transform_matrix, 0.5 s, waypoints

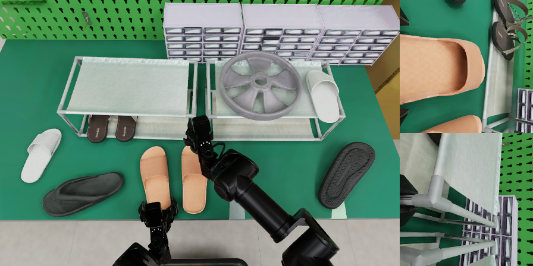R 626 25 140, 90 24 -37, 26 -96 1, 12. L 375 148 10, 85 18 -50, 20 -98 0, 97. Camera 153 1 969, 46 0 -89, 2 -100 1
right matrix: 0.358 0.263 0.896 0.626 0.104 -0.965 0.242 0.025 0.928 0.006 -0.373 0.140; gripper: 0.012
left matrix: 0.487 0.202 0.850 0.375 0.097 -0.979 0.177 0.148 0.868 -0.003 -0.496 0.010; gripper: 0.097

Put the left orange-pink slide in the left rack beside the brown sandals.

right matrix: 0.359 0.264 0.895 0.626 0.104 -0.964 0.243 0.025 0.927 0.006 -0.374 0.140; gripper: 0.000
left matrix: 0.480 0.202 0.854 0.376 0.097 -0.979 0.178 0.147 0.872 -0.003 -0.490 0.011; gripper: 0.039
